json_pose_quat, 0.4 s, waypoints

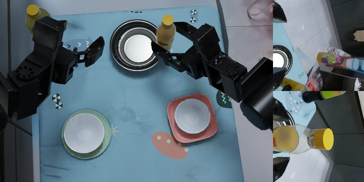R 562 -81 174, 69 55 -47, 62 -79 0, 41. L 539 111 292, 70 -42 -58, -51 -86 0, 53. Camera 163 23 1158, 25 -2 -97, -9 -100 0
{"right": {"position": [0.562, -0.081, 0.174], "rotation": [0.169, -0.811, -0.280, -0.486], "gripper": 0.041}, "left": {"position": [0.539, 0.111, 0.292], "rotation": [0.123, 0.857, -0.232, 0.444], "gripper": 0.053}}

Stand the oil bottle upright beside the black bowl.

{"right": {"position": [0.568, -0.119, 0.168], "rotation": [0.172, -0.810, -0.279, -0.486], "gripper": 0.000}, "left": {"position": [0.557, 0.162, 0.283], "rotation": [0.107, 0.871, -0.205, 0.433]}}
